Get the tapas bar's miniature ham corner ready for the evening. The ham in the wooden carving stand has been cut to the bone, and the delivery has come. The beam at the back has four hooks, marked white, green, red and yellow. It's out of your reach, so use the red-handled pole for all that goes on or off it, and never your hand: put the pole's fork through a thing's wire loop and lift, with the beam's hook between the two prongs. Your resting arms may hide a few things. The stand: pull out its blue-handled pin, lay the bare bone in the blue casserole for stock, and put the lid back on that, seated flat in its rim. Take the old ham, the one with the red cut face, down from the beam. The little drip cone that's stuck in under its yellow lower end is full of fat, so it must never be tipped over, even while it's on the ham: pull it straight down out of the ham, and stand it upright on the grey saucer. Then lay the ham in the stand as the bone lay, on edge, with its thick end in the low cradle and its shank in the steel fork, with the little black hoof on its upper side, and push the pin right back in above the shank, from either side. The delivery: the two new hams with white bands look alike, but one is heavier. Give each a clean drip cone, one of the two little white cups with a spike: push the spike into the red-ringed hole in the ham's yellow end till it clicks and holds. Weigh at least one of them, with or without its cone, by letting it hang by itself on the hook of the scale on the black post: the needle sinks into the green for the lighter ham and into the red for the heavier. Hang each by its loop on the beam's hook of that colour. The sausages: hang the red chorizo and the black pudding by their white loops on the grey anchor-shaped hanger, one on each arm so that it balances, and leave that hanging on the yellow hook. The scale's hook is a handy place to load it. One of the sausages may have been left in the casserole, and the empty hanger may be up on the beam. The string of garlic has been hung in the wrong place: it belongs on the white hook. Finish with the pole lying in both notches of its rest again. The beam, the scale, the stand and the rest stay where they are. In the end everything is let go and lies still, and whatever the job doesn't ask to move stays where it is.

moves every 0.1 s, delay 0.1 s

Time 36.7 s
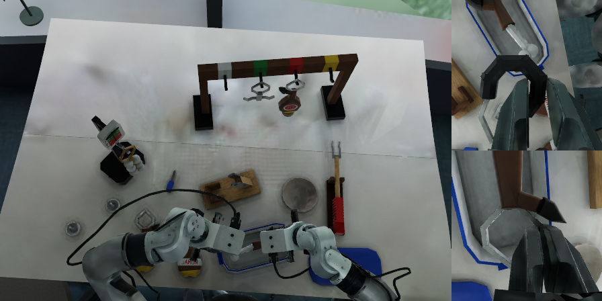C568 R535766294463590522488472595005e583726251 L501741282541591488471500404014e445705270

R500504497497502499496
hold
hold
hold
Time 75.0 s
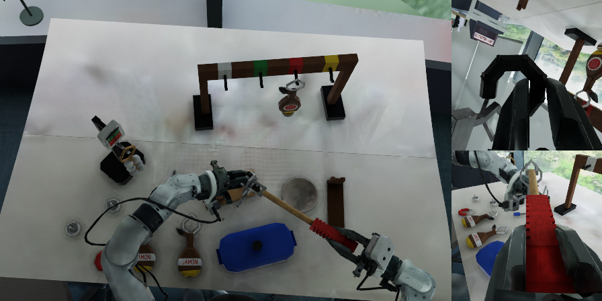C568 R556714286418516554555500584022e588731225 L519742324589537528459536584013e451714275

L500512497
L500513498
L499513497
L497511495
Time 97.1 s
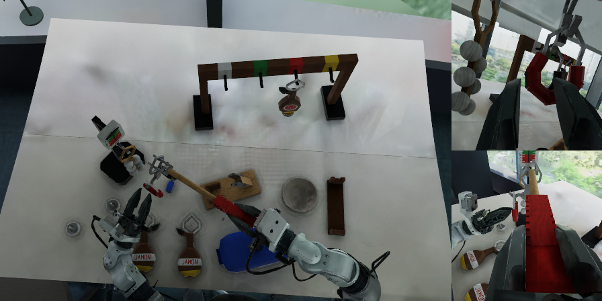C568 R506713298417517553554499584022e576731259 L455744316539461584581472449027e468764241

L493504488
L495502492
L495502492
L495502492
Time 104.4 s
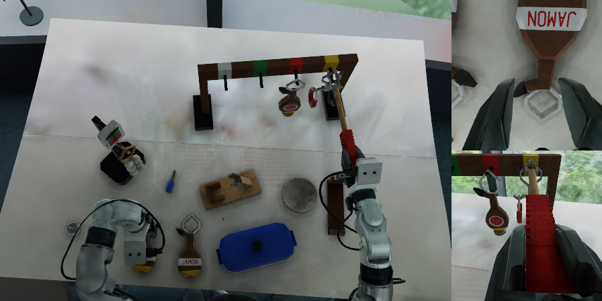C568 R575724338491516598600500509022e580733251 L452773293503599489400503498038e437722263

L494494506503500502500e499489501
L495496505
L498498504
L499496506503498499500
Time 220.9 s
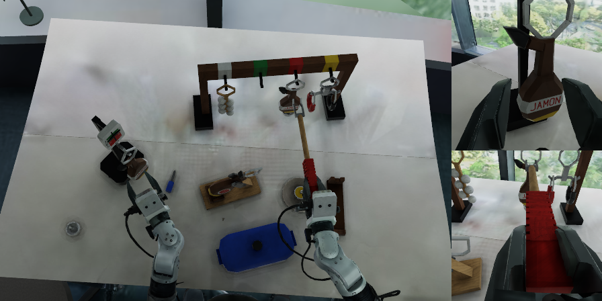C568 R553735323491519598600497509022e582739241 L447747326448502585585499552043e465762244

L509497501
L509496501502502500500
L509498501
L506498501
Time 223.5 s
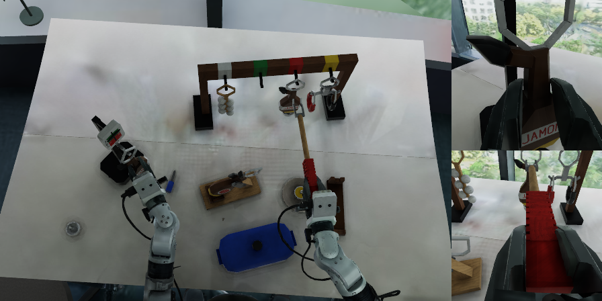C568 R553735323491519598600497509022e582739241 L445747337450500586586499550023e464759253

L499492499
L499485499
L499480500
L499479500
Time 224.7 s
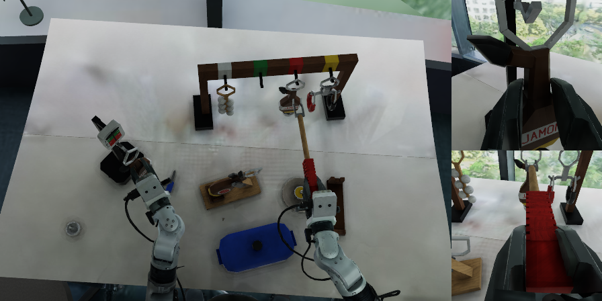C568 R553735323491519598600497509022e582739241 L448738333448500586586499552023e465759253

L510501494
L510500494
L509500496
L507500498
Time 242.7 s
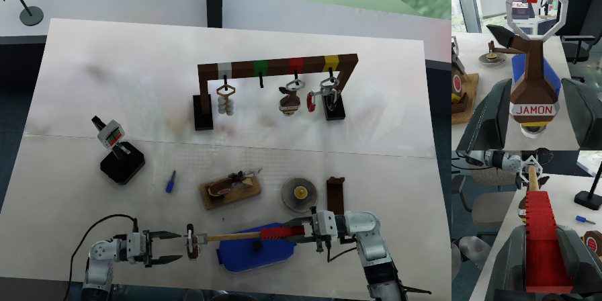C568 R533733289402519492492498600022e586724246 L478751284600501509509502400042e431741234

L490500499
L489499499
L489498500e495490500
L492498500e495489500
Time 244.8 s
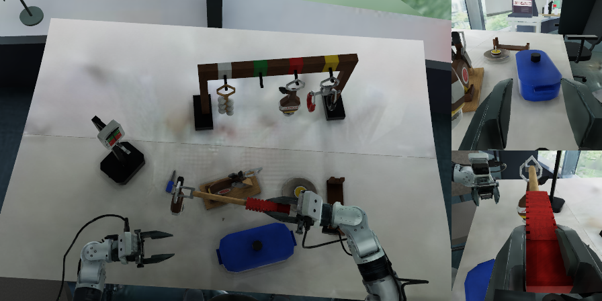C568 R524725304404518521521498598022e584722250 L473751286599504514514499401039e429737234

R486487529499523500490 L500509532487484503500
R490491526500523500490 L499511532486483505500
R493491524501523500490 L499513530485483506500
R496492521501523501490 L499513529485483506500
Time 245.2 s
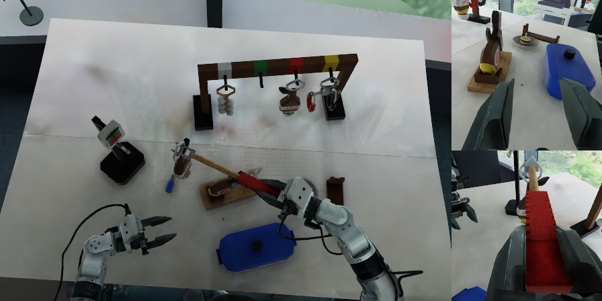C568 R520722314414520547548500588022e583721253 L472754298593513533535487407038e429734237

R498491519502523501490 L499514528485484506500
R501493515502523501490 L498515527485484508500
R503494513503523501490 L497517525485484509500
R506495509503523501490 L497518522485485509500
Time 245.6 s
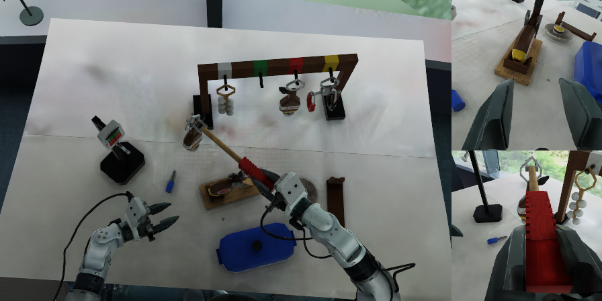C568 R520722321431521569571501570022e581723255 L472759309583529548555476420038e429732241

R508496506503524501490 L497518521485485509500
R512498502503524500490 L497518519485485510500
R514498499503524501490 L498519517485486511500
R516497495503524501490e493514503 L498518514484487512500
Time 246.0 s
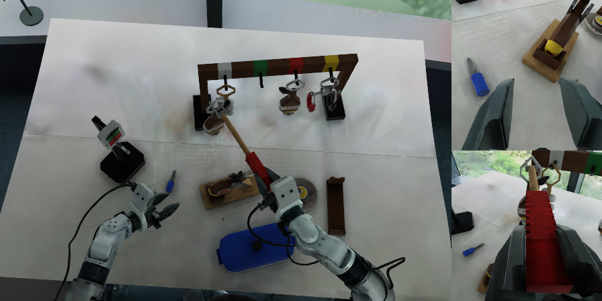C568 R522723322453521586588500548022e580726256 L470764317567547557572473437038e430731247

R518496493503524501490e491514505 L497518513484487512500
R520494491503524500490 L494519510484487513500
R524494490503525500490 L494518509485487514500
R515494503503517500490 L493516507485488515500
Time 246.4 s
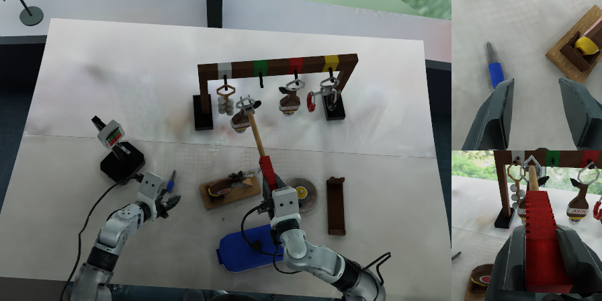C568 R528723320480521596598501520022e577730258 L469769322549566557585476454038e434731255

R505494518503509500490 L493514506486488515500
R501495526502504499490 L491512504486489516500
R501496526502503498490 L491509503486490516500
R501497516503502498490 L493506502491494511500
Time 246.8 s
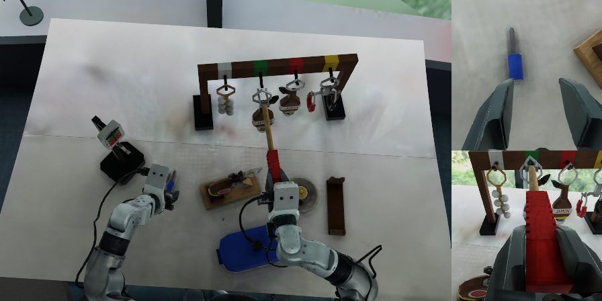C568 R530722324490521597600502510022e574730261 L467773325527582551594488470038e439731263

R501497514503501498490 L494505500492495510500
R501495513504501499490 L494502502494495510500
R500495514503501499490 L498500503494496509500
R500494512504501499490 L498500501496498505500
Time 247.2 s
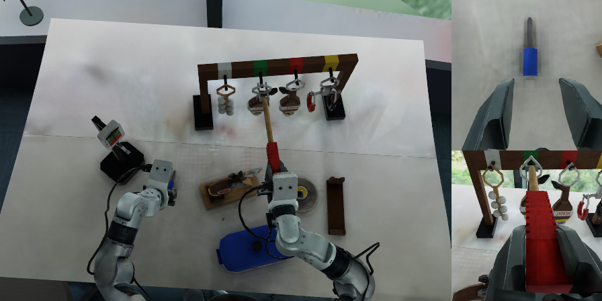C568 R530723329490521597600501510022e572730263 L464775326513589544597497478038e444729268

R500494511504501498490
R500494510504501498490 L502498501
R500493508504501499490 L503497503
R500496505504501499490 L503496503
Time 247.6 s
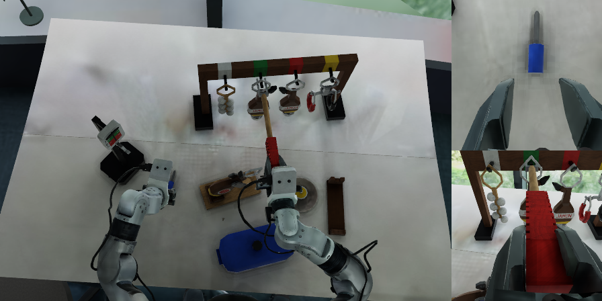C568 R530724332490522597600501510022e571729264 L463775325509590542598499479038e445729269

R500499503504501499490 L502497502
R500498502504501499490 L502499501
R501496502504501499490 L502499501
R501494502504501499490 Le498495500
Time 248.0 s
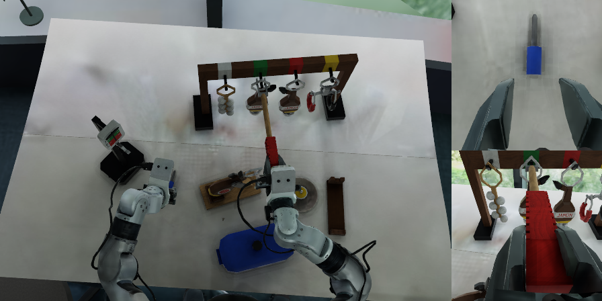C568 R530725333490521597600501510022e571730264 L464775326510590542598499479038e445728269

R501494501504501499490 Le497495499
R501494501503501499490
R501494501504501499490
R501495501503501499490
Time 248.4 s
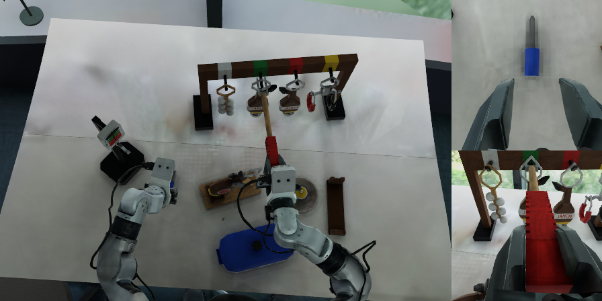C568 R530725333491521597600501509022e571730264 L464775326509590542598500478038e445727269

R500495501
R499498500
R499498500
hold
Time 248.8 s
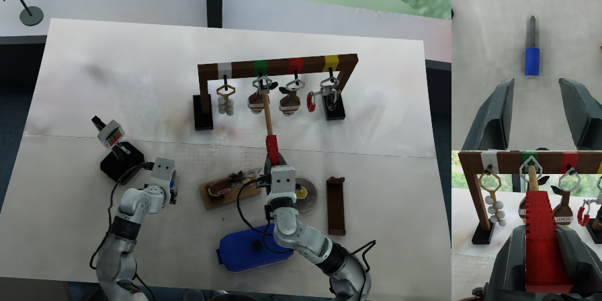C568 R530724333492519598600500509022e571730264 L464775326510590542598500478038e445727269

hold
hold
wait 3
R500501499 L499509504501500501500
R499502499 L499517508
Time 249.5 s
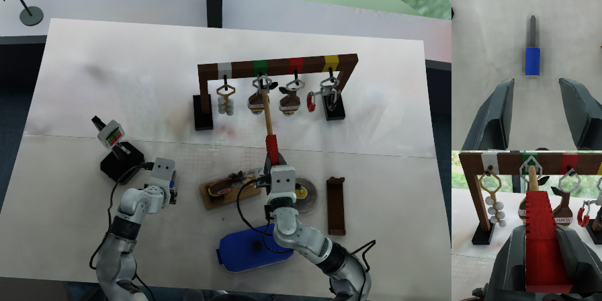C568 R530724333491518598600500509022e571730264 L464775326510590542598500478038e445727270

R499503499 L498522510501500501500
R500504500 L498523508
R501504500 L498519509501501501500
R501504500 L499518509
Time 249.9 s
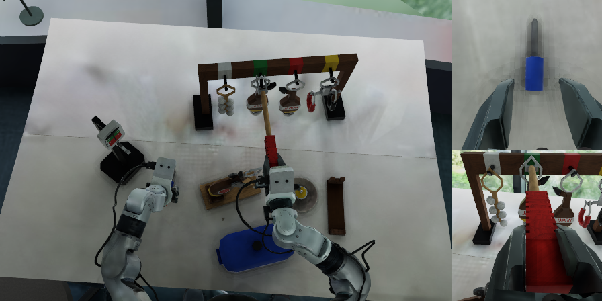C568 R530724333491518598600499509022e571730264 L464781329510590543598499478038e448729271

R501505499 L499511506
R500506499 L499506502
R500506500 L499502500500500501468
R501506500 L501502500500500501468
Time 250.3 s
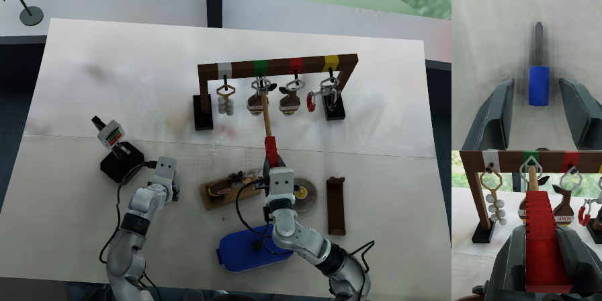C568 R530725333491518598600499509022e571731263 L464784331510589544598500478031e450730272

R502508500 L501502500500500501483
R501511500 L501502499500501500492
R500508500 L501502499500501500492
R500504500 L501502499500501500492
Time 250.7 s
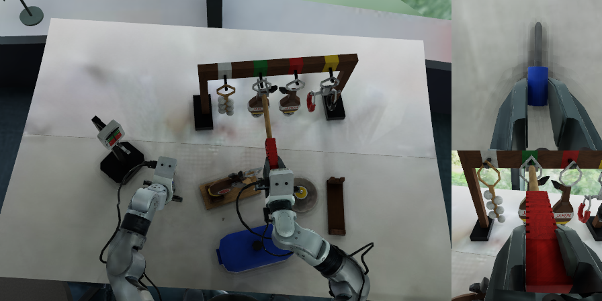C568 R530728333492518598600499508022e571732263 L464784331510589544597500478015e450730272

L499502499
hold
L500497499
R501502500 L500493499
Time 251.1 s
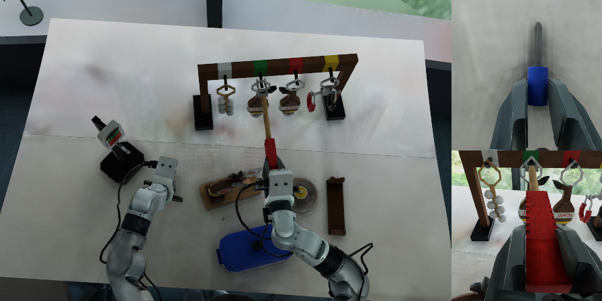C568 R530728333492518598600499509022e571733263 L464784331510589544597501477015e450730272

L500491499
L499490500
L501487503
L501486503
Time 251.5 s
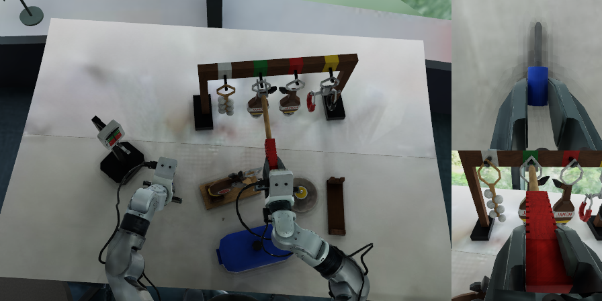C568 R530728333492518598600500508022e571733262 L464783330509590543597502477015e449729271

L501486503
L500489503
L501491503
L501493503
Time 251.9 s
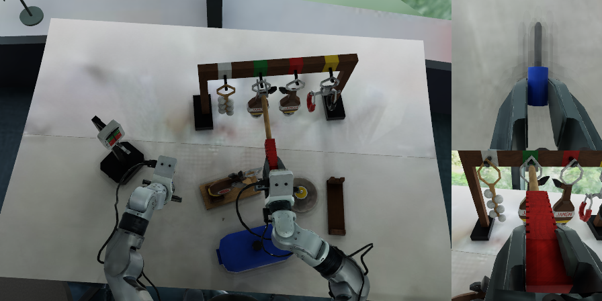C568 R530728333492518598600500508022e571733262 L464781330509590543597502477015e449728272

L501493503
L500494503
L501494503
L501495503
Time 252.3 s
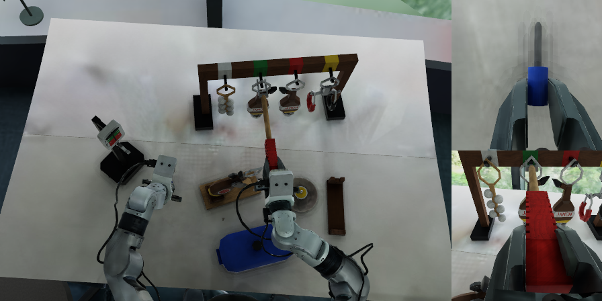C568 R530728333492518598600500508022e571733262 L464780330509590543597501477015e449728272

L501497502
hold
hold
hold
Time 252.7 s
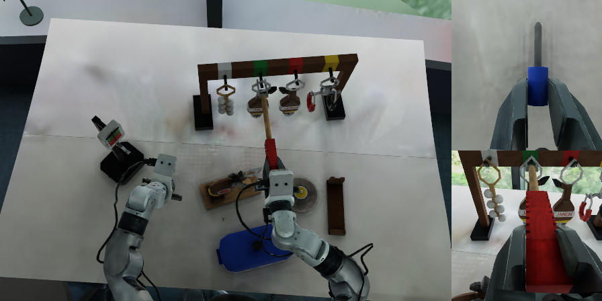C568 R530728333492518598600500508022e571733262 L464779331509589544597501477015e448728271

R500505500 L495499497505494499490
R501511500499499501490 L490498493509489498490
R501513500 L490495492514486496490
R501513500 L493490495517486495490
R500510500 L493488495518485494490
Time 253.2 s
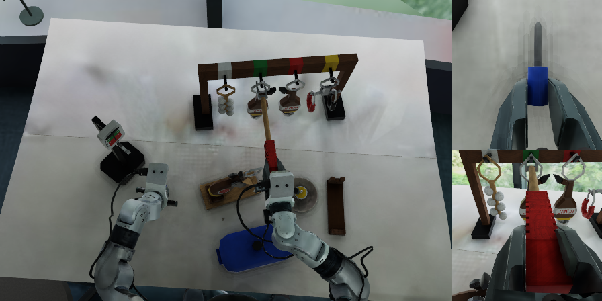C568 R530731333491518598600501509022e571734261 L459781327504585553600501490015e442734264

R499506500 L493487495518485494490
R499505497 L496487491518485493490
R500506494 L499487487518486491490
R500507490 L505485483518487489490
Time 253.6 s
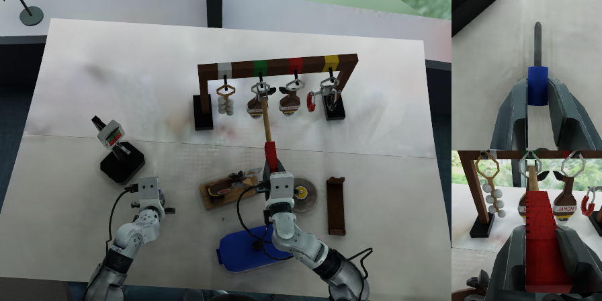C568 R530733332491518598600501509022e571735260 L457780323499574567599494509015e437740252

R501506489 L509483481518488488490
R502505484 L517482478518491486490
R502504479 L523482475517494484490e508521460
R501502484 L517485485512497489490e508515474
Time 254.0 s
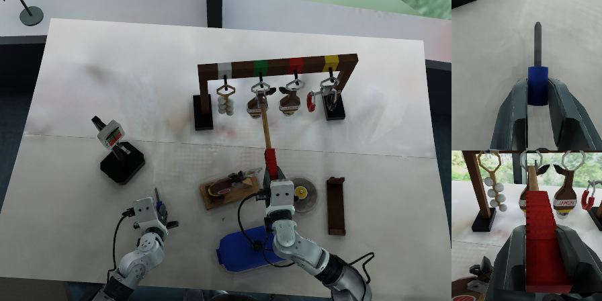C568 R531734328490518598600501510022e573737257 L460777314500562579595475520015e436746239

R506504484 L520485488509499489490
R512507482 L526488484507500488490
R513507483498501500490 L527493481505501488490
R518509487499501501490 L527493486504502488490
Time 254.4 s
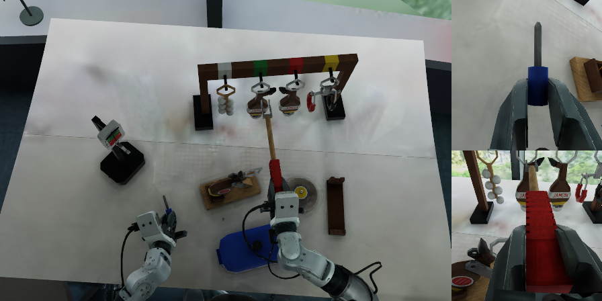C568 R534736322491519598600500509022e577737252 L468773309507552585589458519015e439751231

R527514491500502501490 L530495487502504488490
R535519492500503500490 L535496486501504486490
R521508496 L525499489500503490490
R522507496502501500490 L525499491499504491490
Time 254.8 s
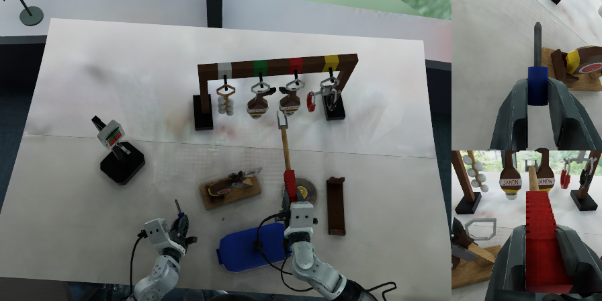C568 R543742318495520598600501505022e582737242 L477769306517547586582445514015e442754229

R527513495501502500490 L528499493498504490490
R537519494500504499490 L536497493497505486490
R525510497 L528499493497504489490
R526510497501502500490e503501480 L528499495497505490490
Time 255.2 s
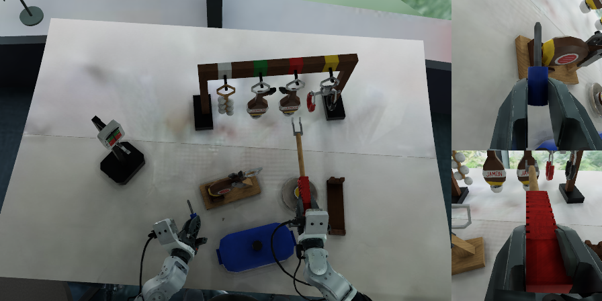C568 R553747316497520598600501503022e585736234 L485767305525545586576436512015e445757230

R530514495501502500490e502501478 L532498497497505488490
R538519493500504500490 L537498499496505486490
R527511496 L527502497495504490490
R527511496501503500490 L528502498495504490490
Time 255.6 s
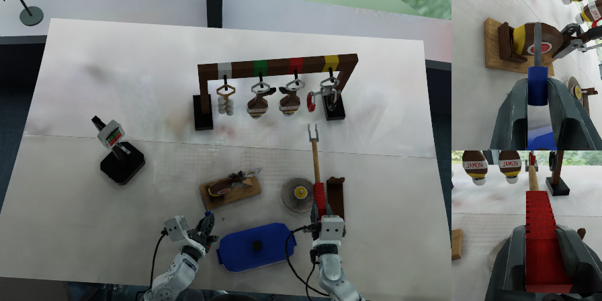C568 R563753313500520598600501500022e585736226 L495765306534543584567426510015e450759233

R531515494 L532501500495504489490
R537519493499504499490 L536499502494505487490
R527514495499503500490 L527502499495504491490
R520512496 L525502499495503491490
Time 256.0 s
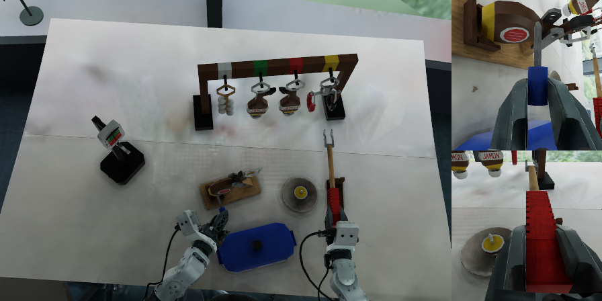C568 R573758311503519598600501497022e585736222 L504763308542541581558419511015e456761238

R517514496499502500490 L525501500495503491490
R517515495 L526500501495503491490
R514513495 L522502499496503493490
R511511496 L518502497497503495490
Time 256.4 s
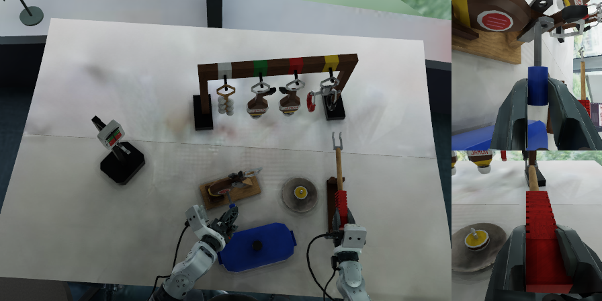C568 R578761310504518598600501496022e584737221 L510762310547540578550415514015e460762241

R507512497 L514502499498503497490
R505513497 L512501500498503498490e511502501
R502513497 L511502500498502498490e511502501
R502513497 L508502501
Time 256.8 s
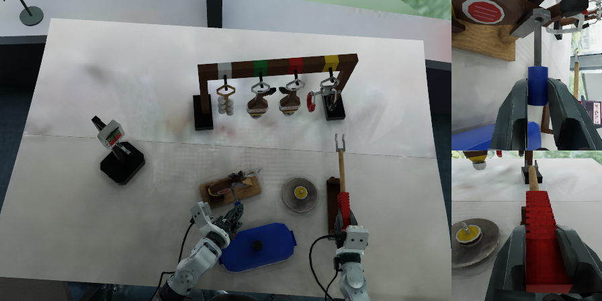C568 R580764310504518598600501495022e584739221 L514762312550540577548413515015e463762243

R502513497 L507502502
R502512497 L508501501
R501509497 L508501498
R501507497 L507501496
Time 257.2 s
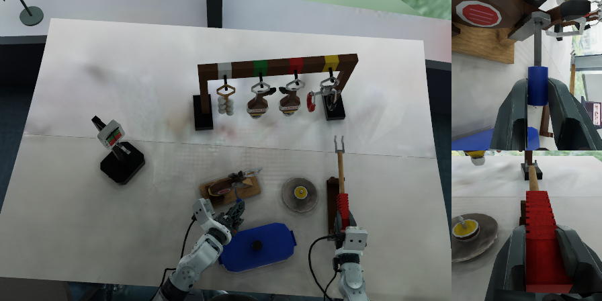C568 R580766310505518598600500495022e583740221 L514763314549541577548414516015e465762244

R501505497 L507500496
R501505497 L507500495500502498490
R501505497 L507500495500502498490
R501505497 L505501496
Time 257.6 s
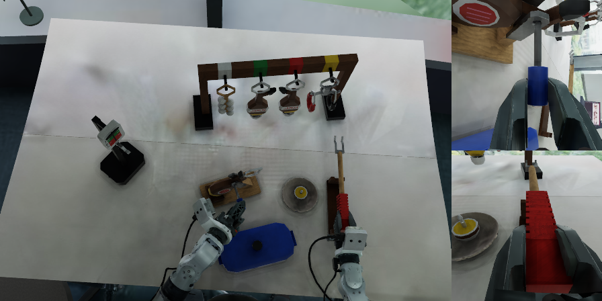C568 R580766310504518598600500495022e583740221 L515762314550541577547413516015e465762244

R501505497 L504501496
R501503497 L503501497
R501502498 L502500498
hold
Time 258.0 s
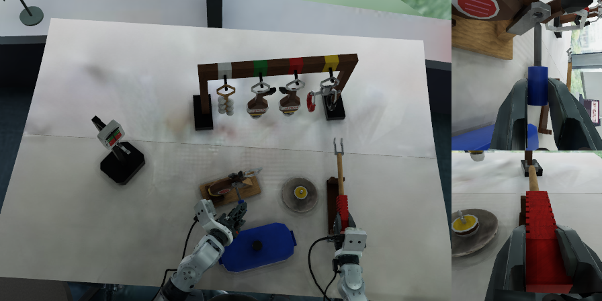C568 R580768309505519598600500495022e583740221 L516763313551541576547413515015e465762244

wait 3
L499500501499501500490
L498501503499502500490
L496501504
L495501506499501501490
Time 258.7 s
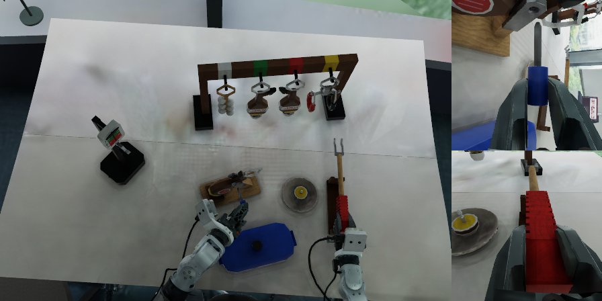C568 R580768309505520598600501495022e583740221 L516762312553540575546413515015e465762244

L496500507
L496500507
L495501507e505501501
L495501507e506501501
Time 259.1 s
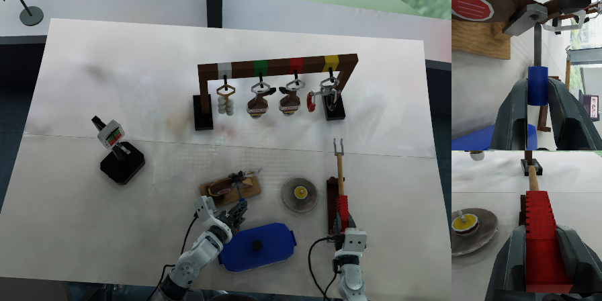C568 R580768309504520598600501495022e583740221 L516763314554541574547413514015e464762246

L494501508
L494502507
L500500500500500500490
L500500500
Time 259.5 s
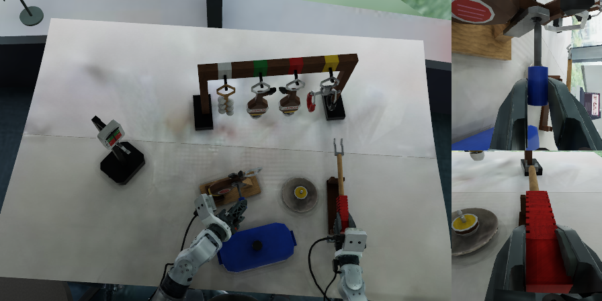C568 R580768309504520598600501495022e583740221 L516763315555542573548413514015e466762246

hold
hold
hold
R499506501501501500490
R498511501 L499499500
